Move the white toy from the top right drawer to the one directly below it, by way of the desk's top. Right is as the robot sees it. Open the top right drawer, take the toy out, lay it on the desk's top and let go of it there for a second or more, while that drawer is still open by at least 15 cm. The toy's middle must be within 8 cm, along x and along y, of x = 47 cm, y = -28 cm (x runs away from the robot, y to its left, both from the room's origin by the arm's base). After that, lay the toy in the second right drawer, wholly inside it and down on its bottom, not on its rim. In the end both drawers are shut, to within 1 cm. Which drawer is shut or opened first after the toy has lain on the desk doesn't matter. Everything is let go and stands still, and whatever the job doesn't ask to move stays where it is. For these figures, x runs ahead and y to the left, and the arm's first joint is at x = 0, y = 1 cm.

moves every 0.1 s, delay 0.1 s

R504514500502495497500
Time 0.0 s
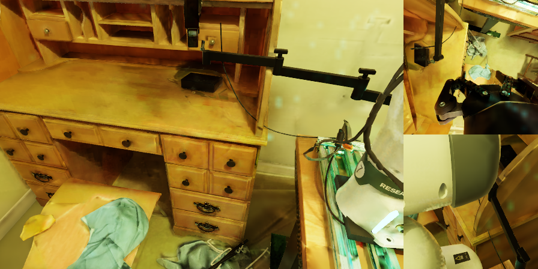C538 R496545390500600504498504400084e600453333

R508529500504489494500
R509533501505487493500
R508540501507485492500
R508543502507483492500
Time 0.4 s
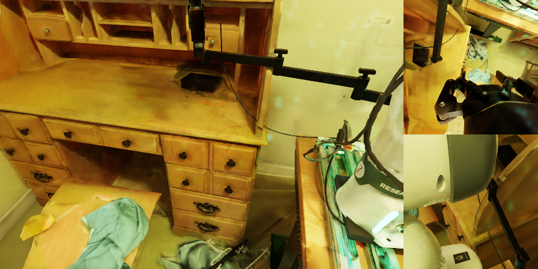C538 R499552389505600506506506400084e599453333

R507537502507484493500
R507539502507483493500
R508540503507482493500
R507536502506484494500
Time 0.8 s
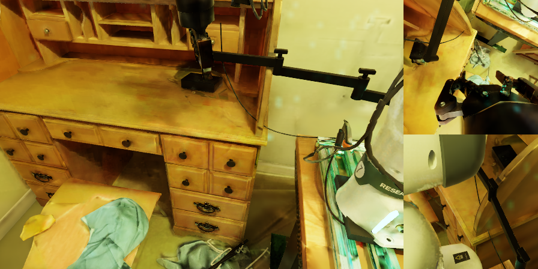C538 R502564390513598514522511403084e595453334

R507539502506484493500
R508541502507482492500
R506536502506484493500
R506539501506483493500
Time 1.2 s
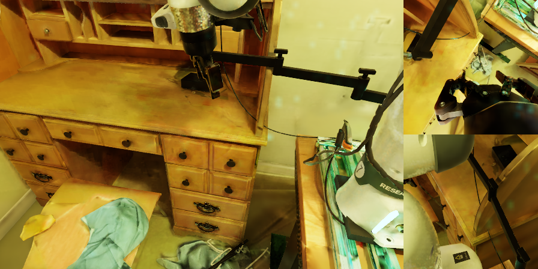C538 R506576390518596523537515408084e590454335

R507541501506482493500
R506536501505484493500
R507539500506484493500
R506541501506484492500
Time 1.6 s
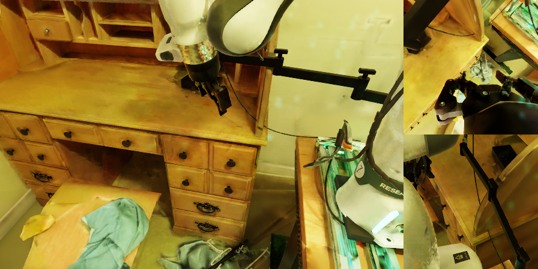C538 R509587390522592531553516417084e583454337

R505537500506486494500
R505541500506486494494
R506543500506485493494
R505538499506487494500
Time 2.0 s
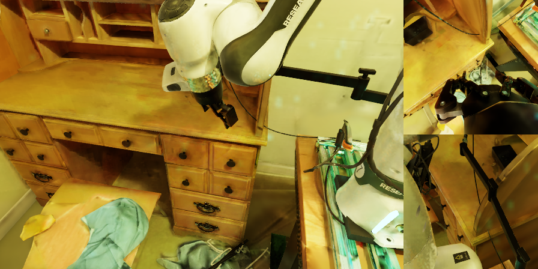C538 R513599391524588541567515428079e575456339

R505541498506486494500
R505543498506485493500
R504539498505487494500
R505542498505487494493
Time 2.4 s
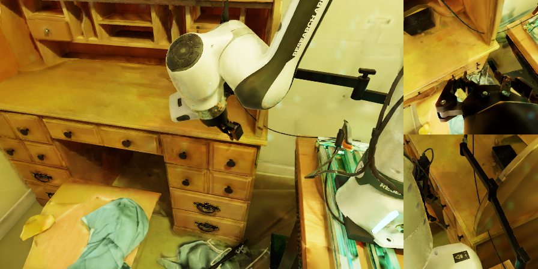C538 R516610391525583550579512440077e565460341

R505544499506486494493
R502540500506487495495
R502543501506487494500
R501542502506487494500
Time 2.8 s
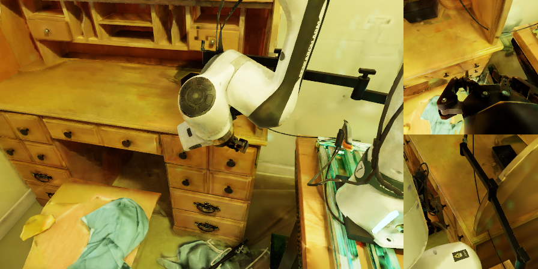C538 R520620391524578557587509452070e556464343

R501540503506487494500
R499529504505491496500
R498524506505493497492
R497519507505494498492
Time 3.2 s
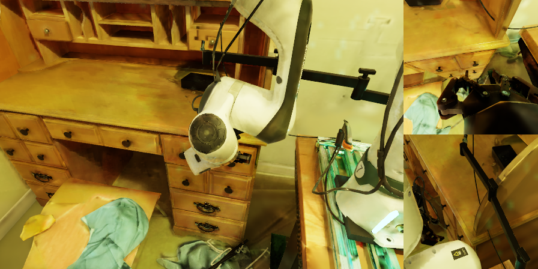C538 R522632389521575563594503465069e544473344

R497517507505494498495
R498515507505494498500
R498513506505495499500
R498511506505496499500
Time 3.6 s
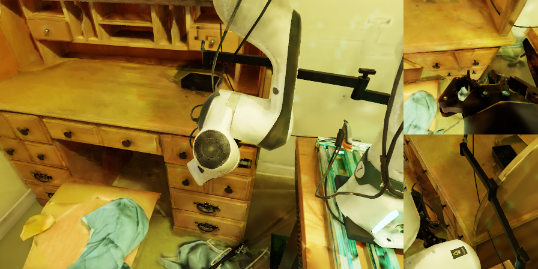C538 R523637390520573566595501470062e539477344

R498510506504496500500
R497509506504496500500
R497509506504496500500
R497506506504498500500
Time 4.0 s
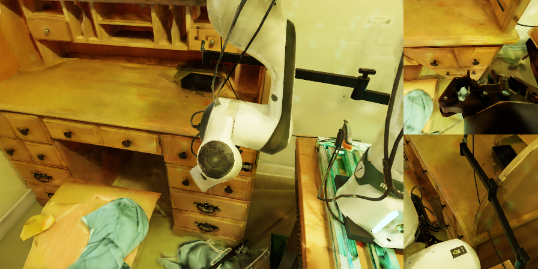C538 R524641390518571568597499475062e536480343

R496503505503499501500
R495501505503499502500
R495499505503499502500
R496499505503500502500
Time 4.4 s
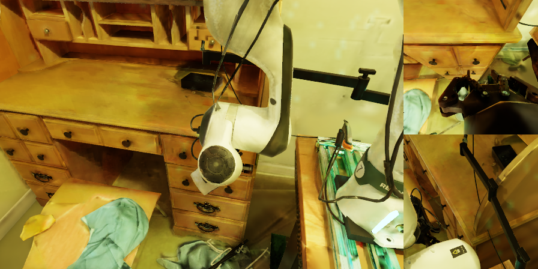C538 R524642390518570569597498476062e534482343

R496499505503500502500
R497499504
R498500502
hold
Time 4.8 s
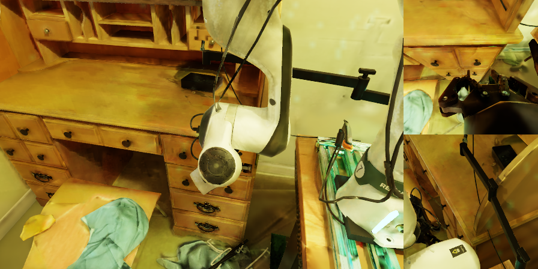C538 R523642391517569570597500476062e534482343

hold
hold
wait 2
R503510511
R506520521
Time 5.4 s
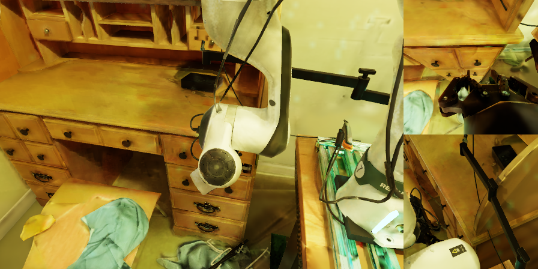C538 R523642391517569571597501477062e533483343

R506520519
R508525520
R507529520497500500500
R507529520496500500500
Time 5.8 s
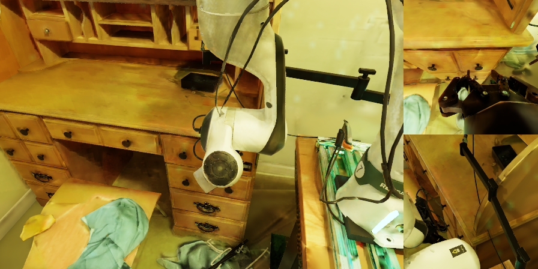C538 R524646398516566573598501478062e530487344

R508530520496501500500
R507527516496501500500
R505524513496501500500
R504520508496501500500
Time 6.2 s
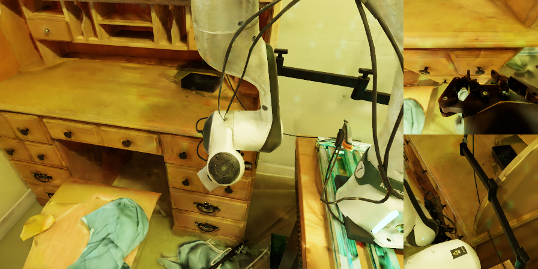C538 R526652405515566573598501479062e527494348

R503516505496502501500
R502512501496502501500
R502509499496502501500
R501506497496501501500
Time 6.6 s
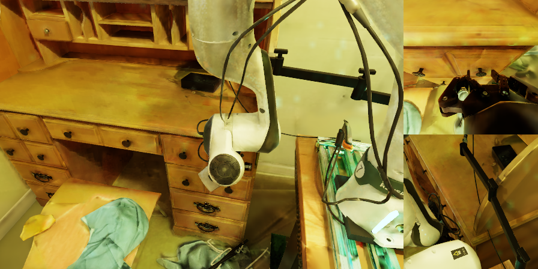C538 R527655407515566574598501479062e525497350

R501505497496501500500
R502505497496502500460
R502505497496502500460
R502504498496502500460
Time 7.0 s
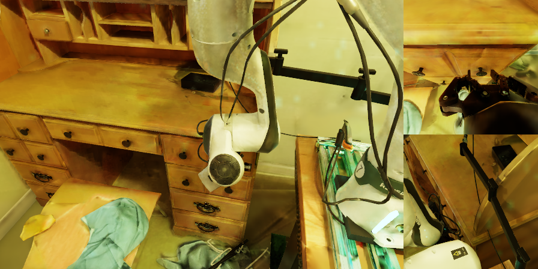C538 R527656407515567573598501479054e525498350

R502502498497501500460
R501501499498500499460
R500500499499499499467
R500500499499499499467
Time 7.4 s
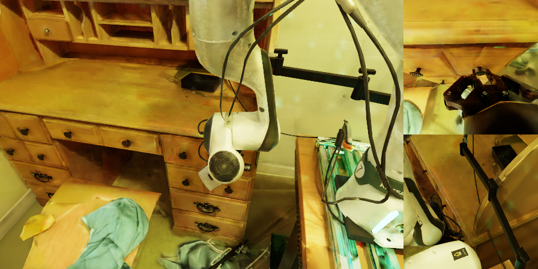C538 R527657407516569571597501477033e525497351

R500500499499499499467
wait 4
R496500484
R493501470
R490501455
R487501442
R485501435
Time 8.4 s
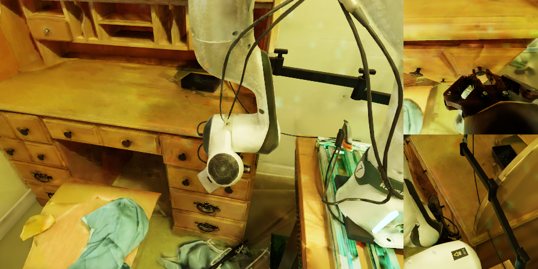C538 R526657403516569571597501477033e525497350

R485501433
R485501434
R486501437
R486501439
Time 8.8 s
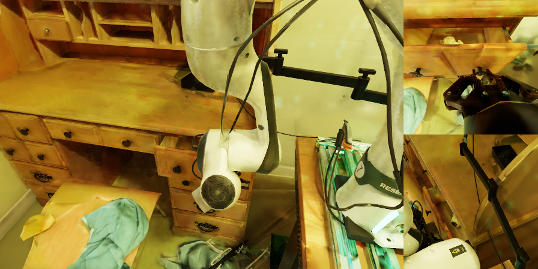C538 R523657387516569571597501477033e524497343

R487501440
R487501440
R487500440
R487500441
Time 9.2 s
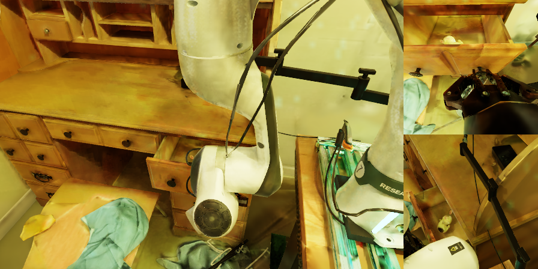C538 R519658372516569570597501477033e523497336

R488500442
R489500446
R491500458
R493499463
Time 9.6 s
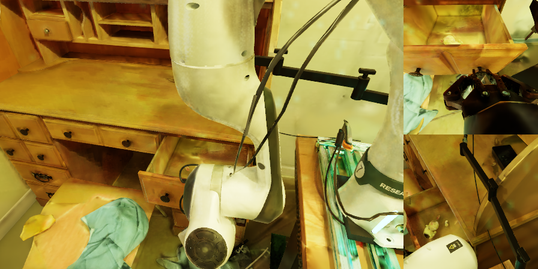C538 R516658358516570569597501477033e523497331

R494499469
R495499471
R495499473
R496499475
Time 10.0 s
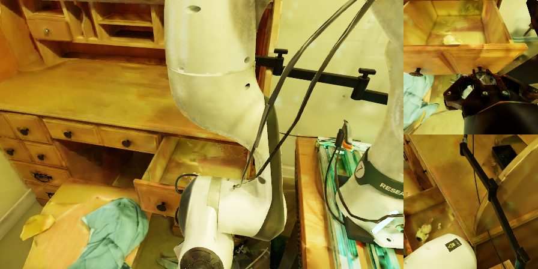C538 R514659350516570569597501477033e522498328

R496499478
R497499480
R497499481
R497499481
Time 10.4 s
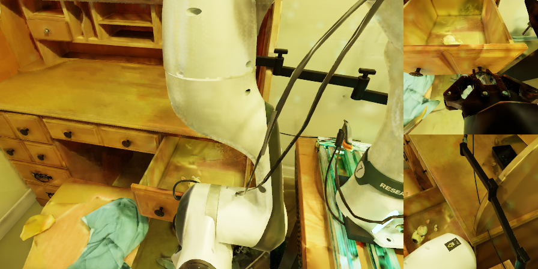C538 R513659347516570569597501477033e522498326

R497499481
R498499484
R498498486
R499498489
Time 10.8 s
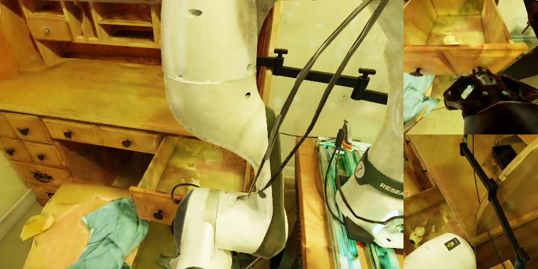C538 R513659344516570569597501477033e522499325

R499498490
R499498490
R499498490
R500498492
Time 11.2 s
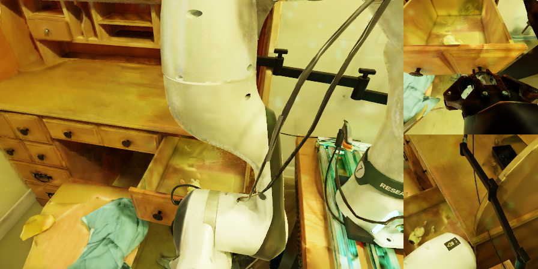C538 R512659343516570569597501477033e522499324

R500498495
R501498499
R502498502
R502498503
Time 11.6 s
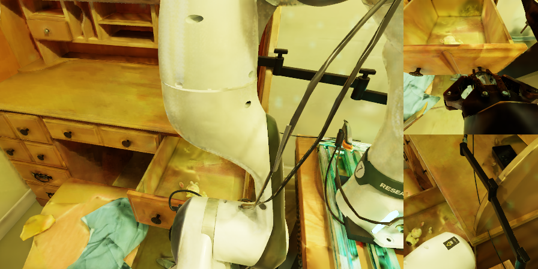C538 R512659340516569570597501477033e522500322

R502498503
R502498503
R502498503
R502498503
R502498503
R502498503
R502498503
R502498503
R502498503
R502498503
R502498503
R502498503
R502498503
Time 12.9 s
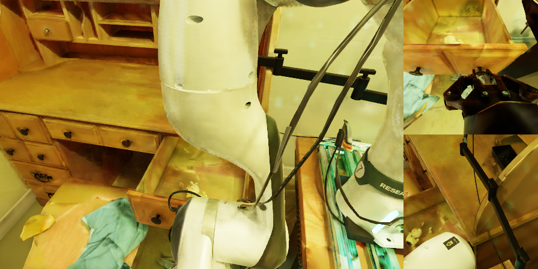C538 R512659340516569570598500478033e522500322

R502498503501500500530
R502498503501500500530
R502498503501500500530
R499501499499502502522
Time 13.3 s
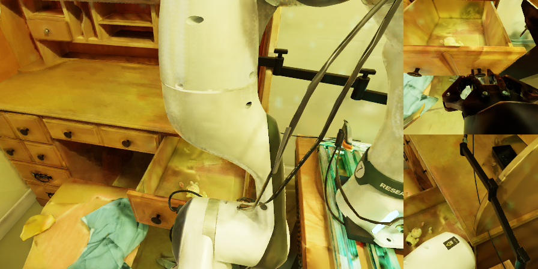C538 R513658342516568572598499479040e522500322

R497501498499502503514
R496502497499502503505
R495502497499502503500
R496503497499502503500
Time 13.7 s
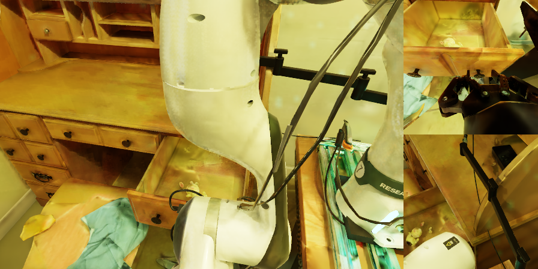C538 R513658342516568572598498479063e522499322

R497504497499502502500
R498504497
R498504497
R499504498
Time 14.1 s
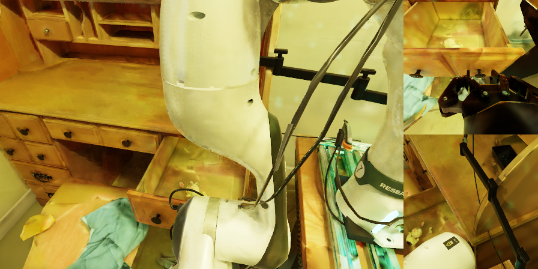C538 R513657342516568572598500478063e522499322

R500504499
R497481497
R494458496
R492436496
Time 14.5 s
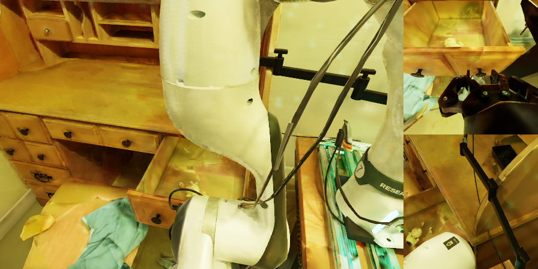C538 R511657341516569571597501478063e523497323

R492419496
R491421511498494498500
R492431524495489497500
R495452539492486497500
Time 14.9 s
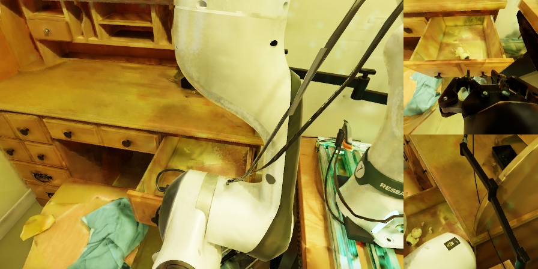C538 R505640340513570570598503479063e531484325

R495471545490483497500
R496484543490484497500
R495495542490483497500
R493501538490483498500
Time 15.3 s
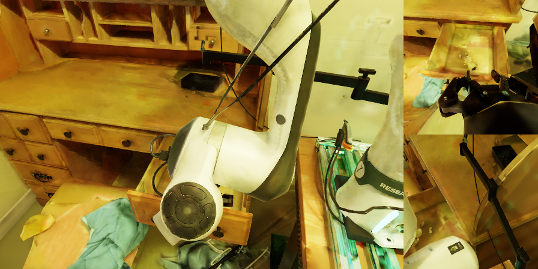C538 R501631353505576564600501492063e541474332

R492504534491483498500
R495502523494487498500
R495504517495489498513
R494506512496489498513
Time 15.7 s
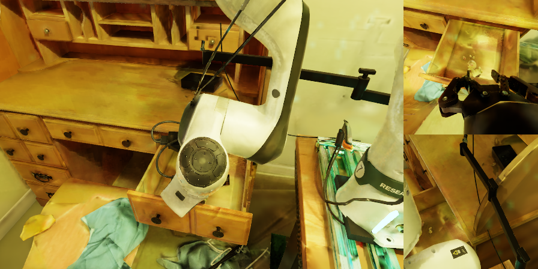C538 R499633363498582558600501503063e543473338

R494508511496490498510
R494510512496491498500
R494511511497492498500
R494511510497492498500
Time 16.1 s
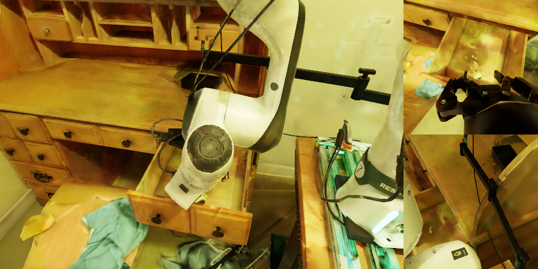C538 R497634366493584554599502511076e543473341

R493511509498493498500
R493510508498493498500
R493510508498494498500
R493509507498494498500
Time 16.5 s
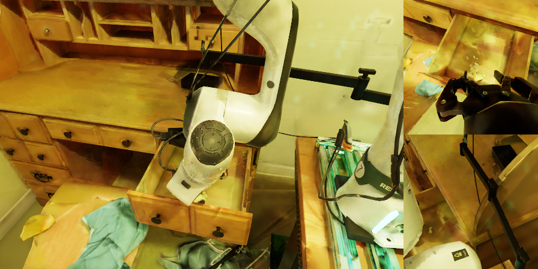C538 R497636369491585552599501514076e542474343

R495507505498495498500
R496506503499496498500
R496504502499496498500
R496503502500496498500
